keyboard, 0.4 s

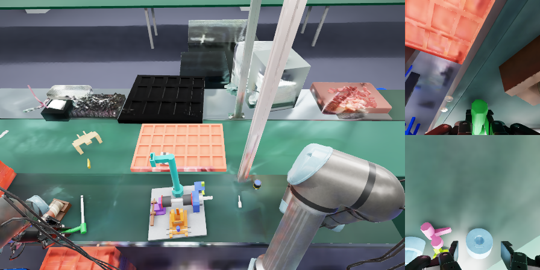R 577 946 522, 67 70 22, -30 -1 95, 61. L -584 965 328, 62 74 25, -40 2 92, 20. Camera 974, 0 73 68, 100 0 0

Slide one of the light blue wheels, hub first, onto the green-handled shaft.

R> d4 f5 w1 x1 L> x20
